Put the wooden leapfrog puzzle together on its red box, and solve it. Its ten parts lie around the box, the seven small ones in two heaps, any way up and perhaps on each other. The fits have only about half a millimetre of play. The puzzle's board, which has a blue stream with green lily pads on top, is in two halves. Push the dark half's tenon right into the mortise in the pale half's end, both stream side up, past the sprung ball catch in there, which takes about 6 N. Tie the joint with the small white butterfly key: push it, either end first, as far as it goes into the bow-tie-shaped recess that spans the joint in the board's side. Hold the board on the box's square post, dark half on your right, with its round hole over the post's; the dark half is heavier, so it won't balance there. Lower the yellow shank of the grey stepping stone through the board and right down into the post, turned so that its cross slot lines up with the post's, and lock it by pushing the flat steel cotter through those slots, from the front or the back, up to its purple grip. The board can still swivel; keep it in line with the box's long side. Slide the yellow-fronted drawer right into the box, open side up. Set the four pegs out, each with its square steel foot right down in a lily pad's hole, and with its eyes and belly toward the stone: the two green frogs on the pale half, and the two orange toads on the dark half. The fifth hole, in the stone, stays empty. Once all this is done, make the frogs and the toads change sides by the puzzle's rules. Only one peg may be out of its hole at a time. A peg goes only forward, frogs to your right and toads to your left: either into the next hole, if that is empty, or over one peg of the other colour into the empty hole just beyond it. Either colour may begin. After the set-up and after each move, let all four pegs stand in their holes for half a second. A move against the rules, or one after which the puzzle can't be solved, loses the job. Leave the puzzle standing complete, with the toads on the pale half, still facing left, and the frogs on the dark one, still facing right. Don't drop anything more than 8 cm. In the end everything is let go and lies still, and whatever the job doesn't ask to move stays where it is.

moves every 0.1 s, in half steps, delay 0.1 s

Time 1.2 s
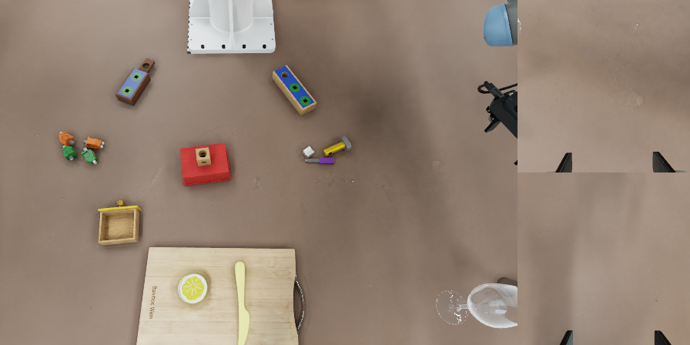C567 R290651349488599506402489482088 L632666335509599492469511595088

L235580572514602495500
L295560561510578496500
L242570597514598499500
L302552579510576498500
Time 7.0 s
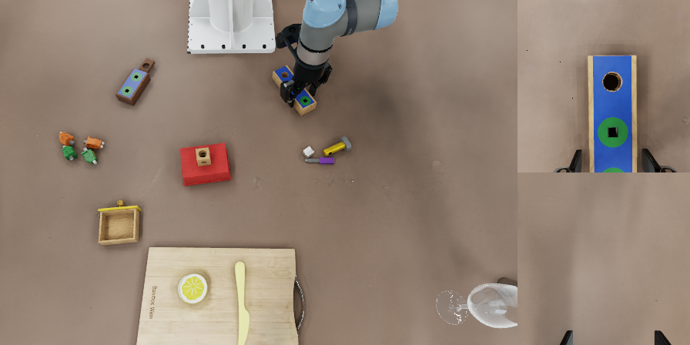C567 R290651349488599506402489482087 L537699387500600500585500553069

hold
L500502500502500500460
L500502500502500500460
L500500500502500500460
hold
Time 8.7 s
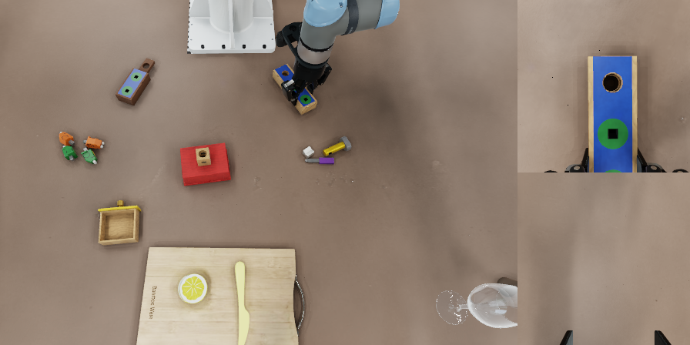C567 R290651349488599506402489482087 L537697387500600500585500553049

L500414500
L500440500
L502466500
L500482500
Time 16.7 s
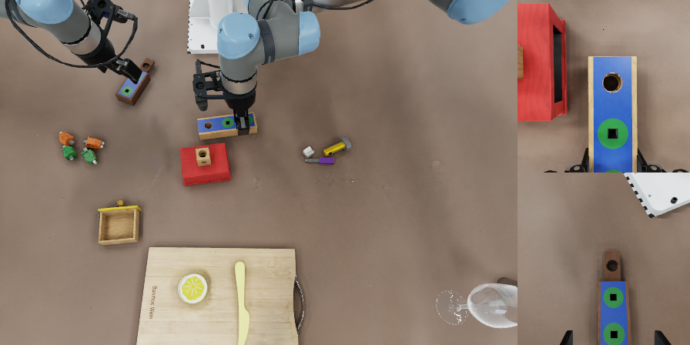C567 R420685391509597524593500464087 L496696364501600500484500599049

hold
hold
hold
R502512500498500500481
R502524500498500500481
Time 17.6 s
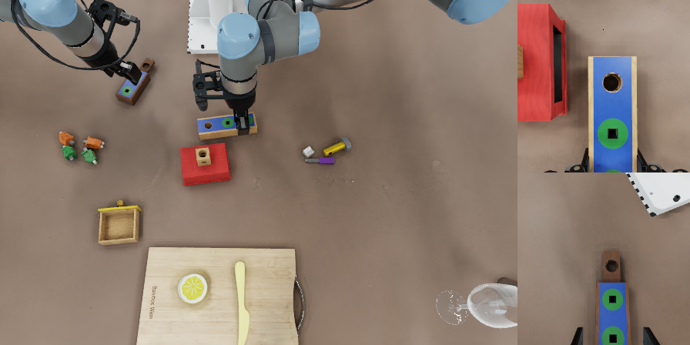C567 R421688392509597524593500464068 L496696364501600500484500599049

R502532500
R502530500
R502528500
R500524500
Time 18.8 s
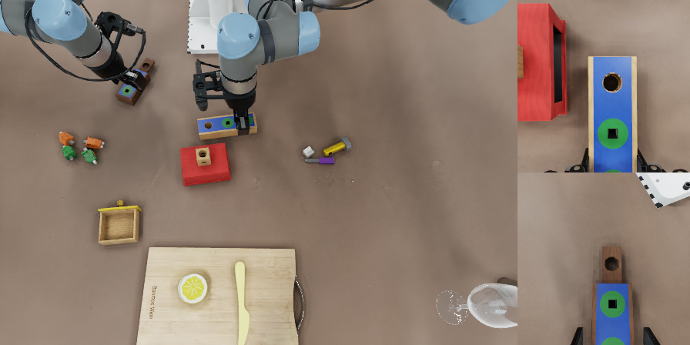C567 R421696392509597524594500465068 L496696364501600500484500599049

R500512502
R500512502
R500512500
R500510500
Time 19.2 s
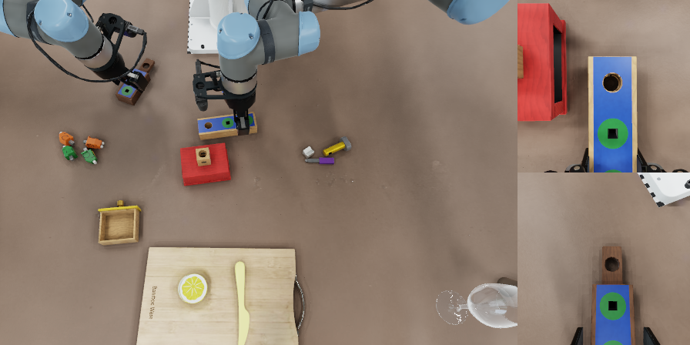C567 R421697393509597524594500465068 L496696364501600500484500599049

R500510500
R498510500
R498510500
R498510500
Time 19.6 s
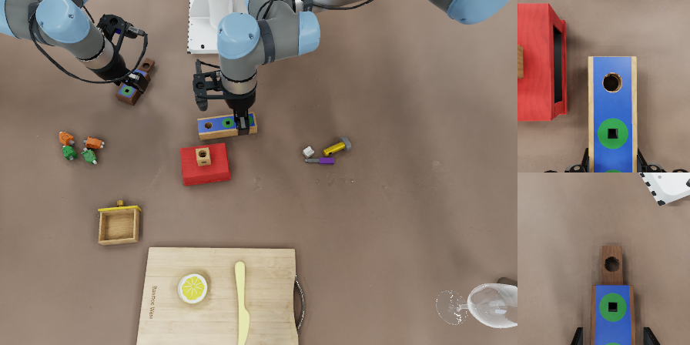C567 R422698393509597524594500465068 L496696364501600500484500599049

R500510502
R500510502
R500510502
R500508500
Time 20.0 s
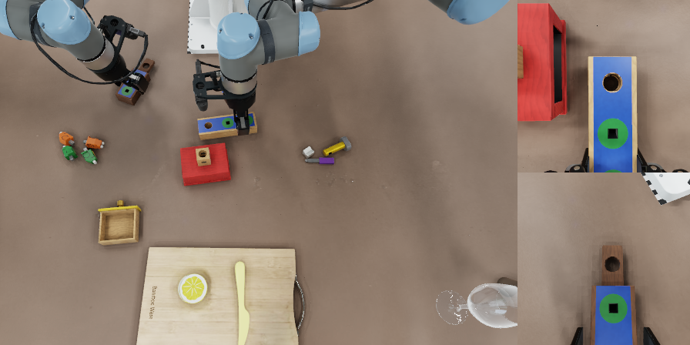C567 R422699393509597524594500465068 L496696364501600500484500599049

R498506500
R498504498
hold
hold
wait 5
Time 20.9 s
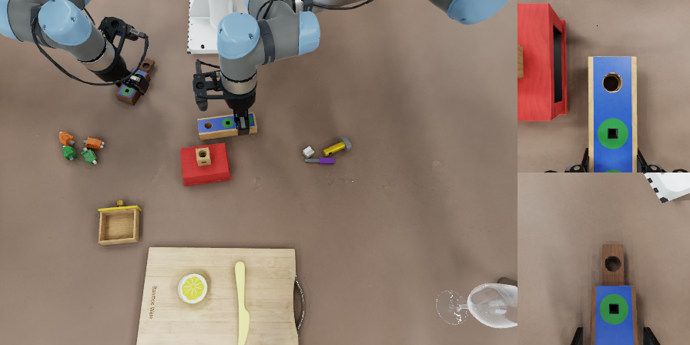C567 R421700393509597524593500464068 L496696364501600500484500599049

R500500500500500500460
R500500500500500500460
R500500500500500500460
hold
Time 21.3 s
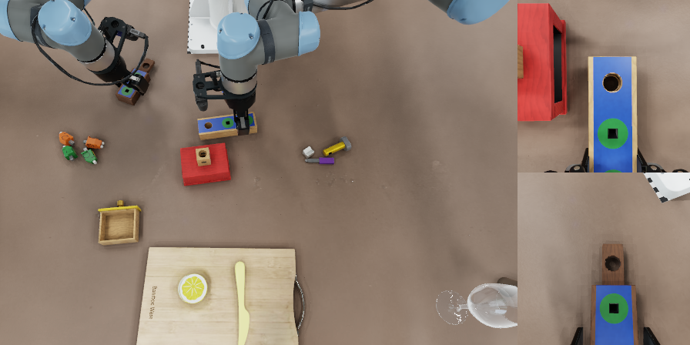C567 R421700393509597524593500464059 L496696364501600500484500599049

R500500500500500500460
R500500502500500500460
R500500502500500500460
R500500502500500500460
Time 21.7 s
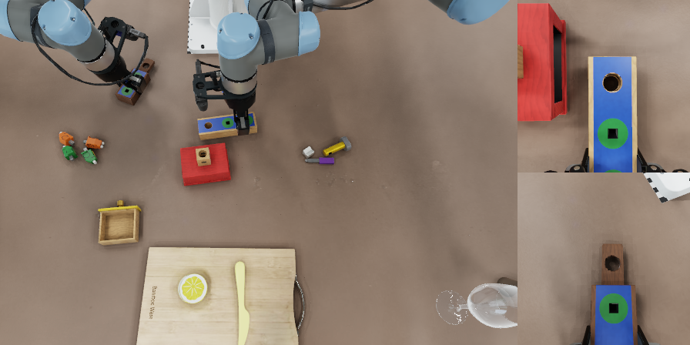C567 R422700393509597524593500464049 L496696364501600500484500599049

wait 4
R500456502
R500410500
R500412500
R500428498
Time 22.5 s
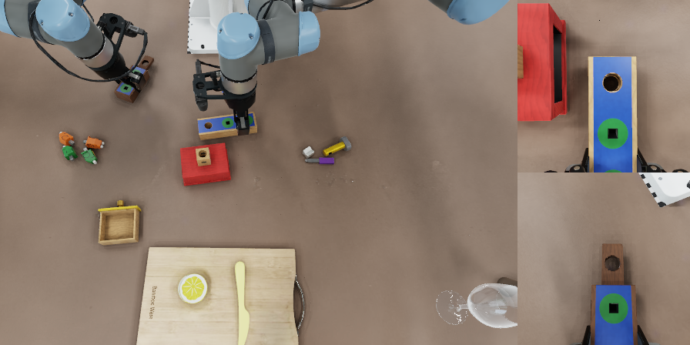C567 R421696393509597524593500464049 L496696364501600500484500599049

R500456498
R500476498
R500488498
R500494498
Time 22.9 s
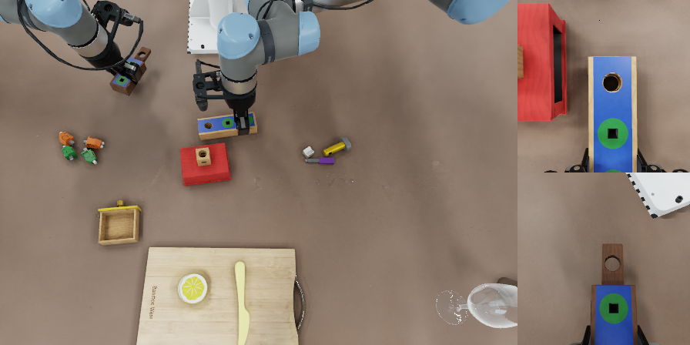C567 R421688393509597524593500464049 L496696364501600500484500599049

hold
hold
R500504498
R500504500
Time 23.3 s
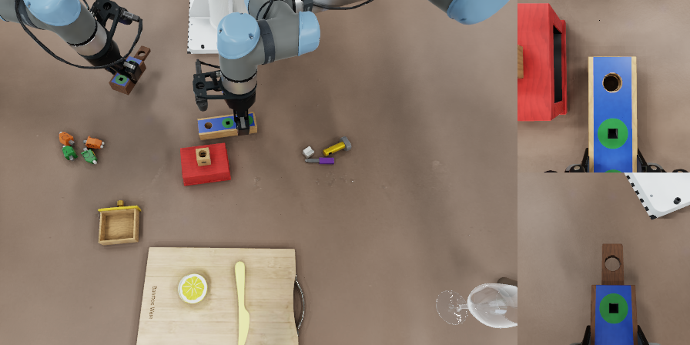C567 R421688393509597524593500464049 L496696364501600500484500599049

R500504500
R502504500
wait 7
R500500496500504500490
R505504486500512500490
R513508473498522502490
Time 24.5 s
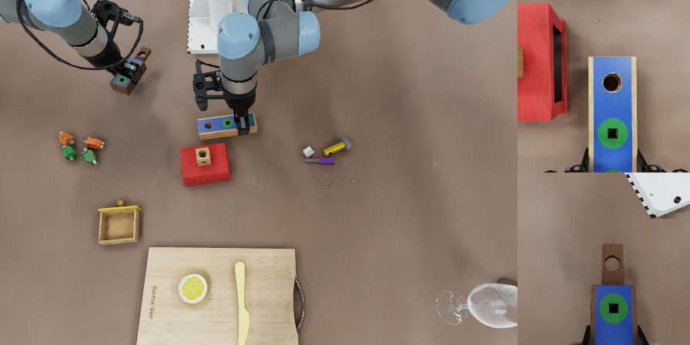C567 R422689393509597524593500464049 L496696364501600500484500599049

R522516455498536502490
R533520437496550504490
R540524420496562504490
R546526406496574504490
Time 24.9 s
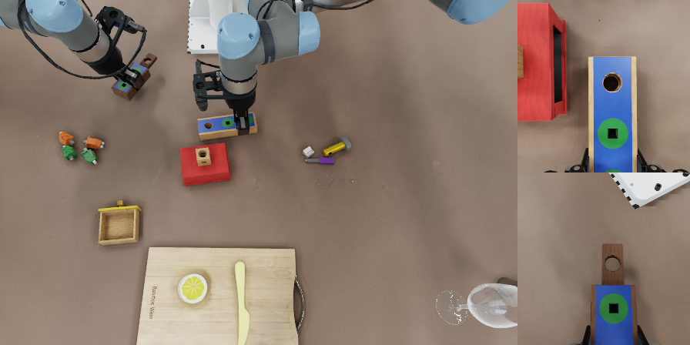C567 R424690389512597522588500452049 L496696364501600500484500599049

R551526394496582502490
R553526386496586500490
R553522382498588498490
R553520380498588498490
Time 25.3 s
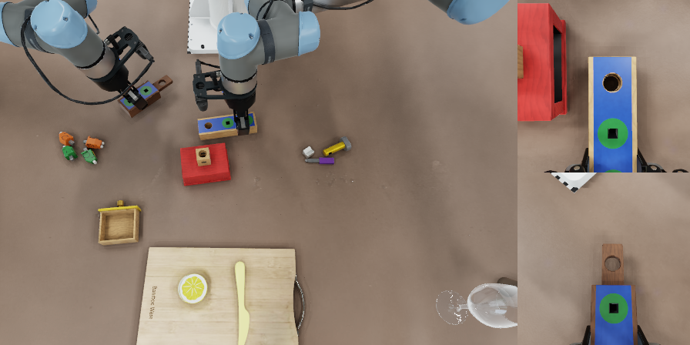C567 R431694375517597515564500423049 L496696364501600500484500599049

R549516384500584496490
R545512392500578496490
R538508404502570496490
R532504419502558496490
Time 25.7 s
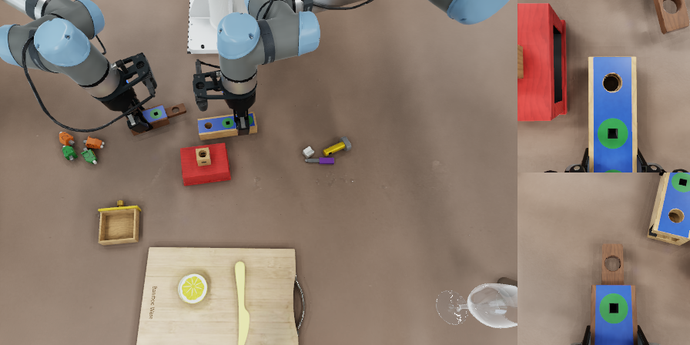C567 R437696362523597508534500406049 L496696364501600500484500599049

R523502441502542496490
R514500461500528496490
R507500476500516498490
R505500486500508498490
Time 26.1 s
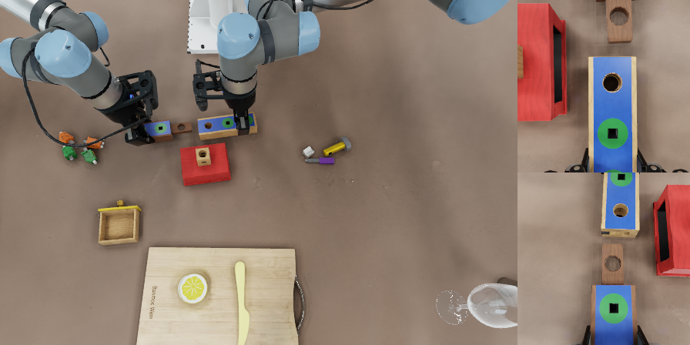C567 R440696356525597505519500402049 L496696364501600500484500599049

R502500492
R500500494
hold
hold
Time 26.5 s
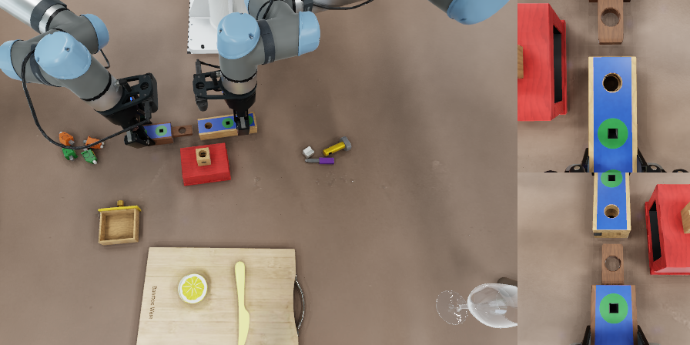C567 R440696354526597504516500401049 L496696364501600500484500599049

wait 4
R502502502 L500504500
R504506502 L500506500
R506508504 L500508500
R508510504 L500510500
R508510504 L500510502
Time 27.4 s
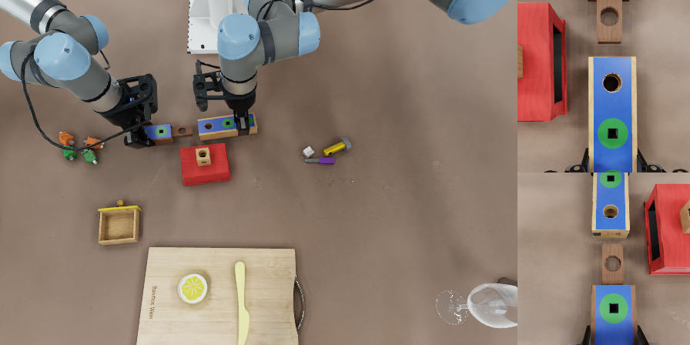C567 R440696354526597504516500401049 L496697364501600500484500599049

R508510504 L500508502
R508508502 L500508502
R506508502 L500508502
R506508502 L500508502
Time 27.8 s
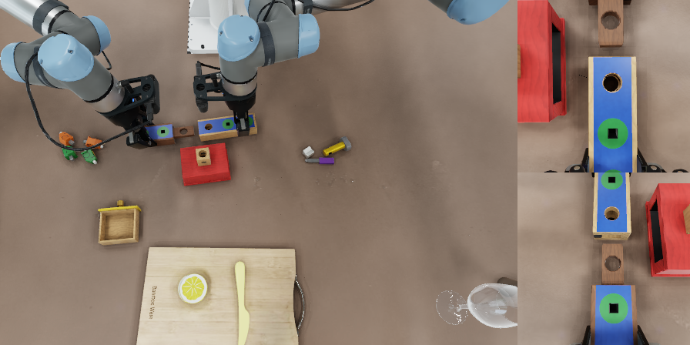C567 R441697355526597504517500401049 L496698364500600500484500599049

R506508502 L500508502
R506508502 L500508502
R506506504 L500506502
R506506504 L500506500
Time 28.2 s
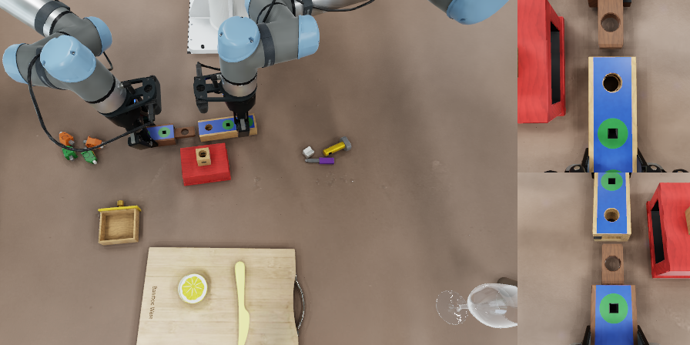C567 R441698355526597504517500401049 L496699364500600500484500599049

R506506504 L500506500
R508508502 L500508500
R508508502 L500508502
R506508502 L500506502
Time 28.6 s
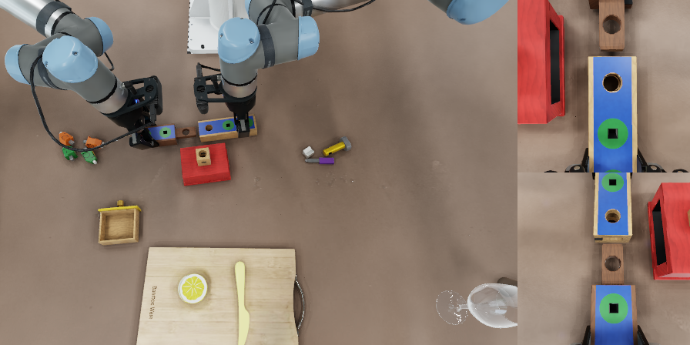C567 R442699355526597504517500401049 L496699363501600500484500599049

R504506502 L500504502
R504504502 L500504502
hold
hold
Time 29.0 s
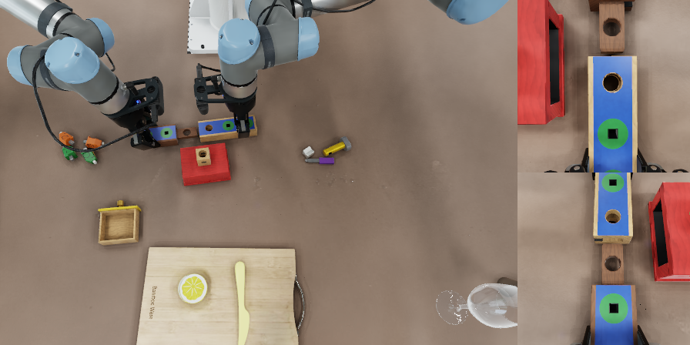C567 R443700355526597504516500401049 L496700364501600500484500599049

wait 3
R500500502500500500514
R498500502500500500514
R498500502500500500514
R498500502500500500514
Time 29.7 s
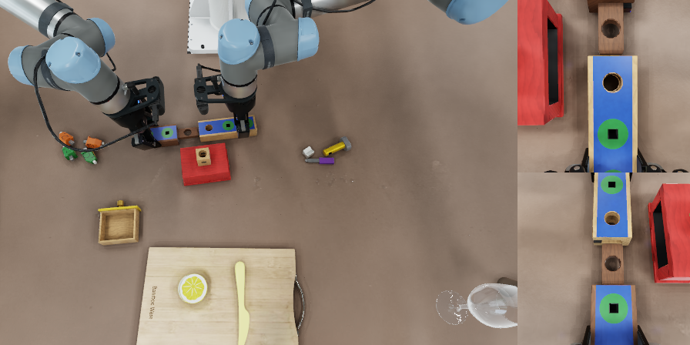C567 R443700355526597504516500401049 L496700364501600500484500599049

R498500502500500500514
hold
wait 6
R496500498502500490500
R494500498503500482500
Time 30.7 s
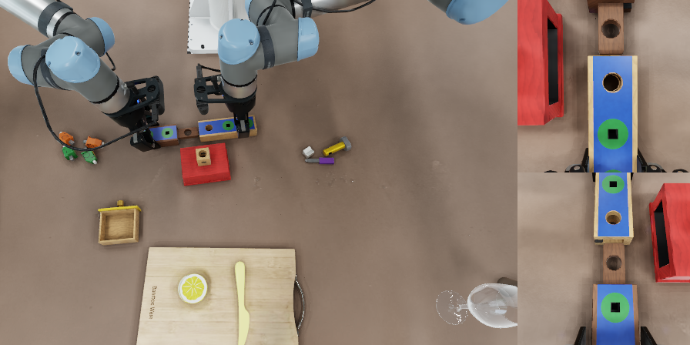C567 R443699356526596504516500401063 L496700364501600500484500599049

R490500496505500476500
R486502495505500474500
R486500497505500472500
R486500497505500474500
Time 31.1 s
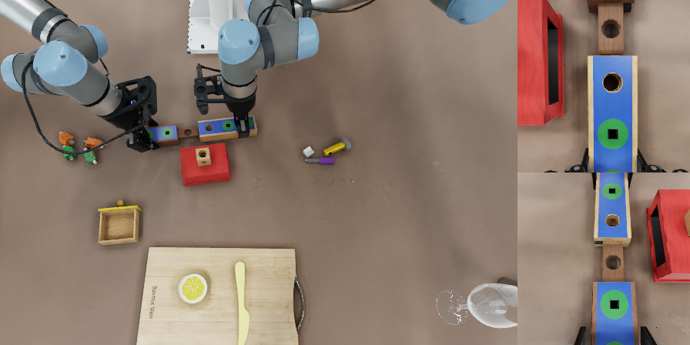C567 R442699355534594506517500401063 L496700364501600500484500599049

R488500497505500476500
R488500497505500478500
R488500497503502478500
R490502498503502480500
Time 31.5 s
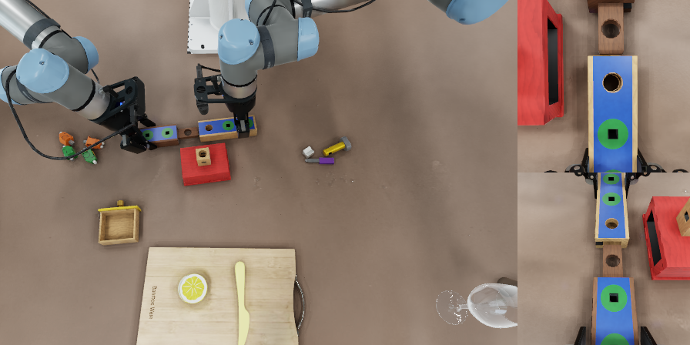C567 R441699355544589507517500401063 L496700364501600500484500599049

R490502498503502480500
R490502498503500482500
R490500498503500484500
R492500498503500484500
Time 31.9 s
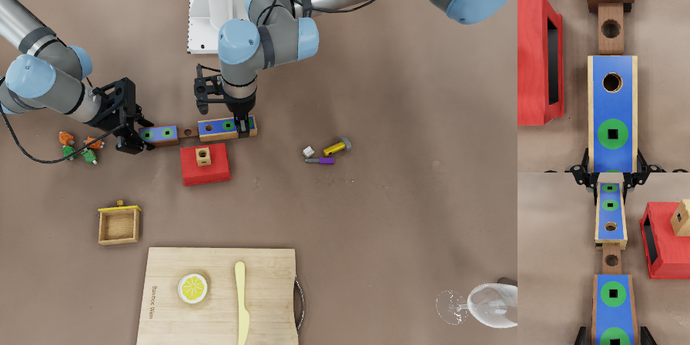C567 R440699355552585508516500401063 L496700364501600500484500599049

R492500498503500484500
R492500498503500484500
R492500498503500482500
R492500498505500482500
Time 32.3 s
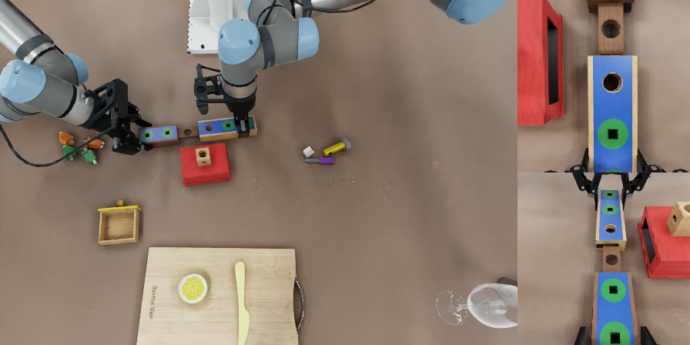C567 R439699355558581509516500401063 L496700364501600500484500599049

R494500498503500484500
R496500498503500488500
R496500498502500492500
hold
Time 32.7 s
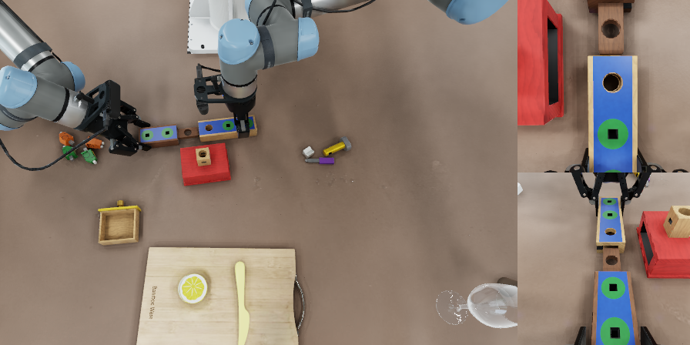C567 R438699355562577510516500401063 L496700364501600500484500599049

hold
hold
hold
hold
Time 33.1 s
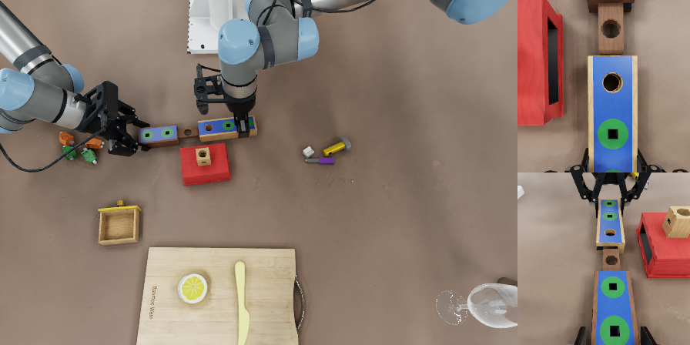C567 R438699354564576511516500401063 L496700364501600500484500599049

R500500500500500500460
R500500500500500500460
R500500500500500500460
hold
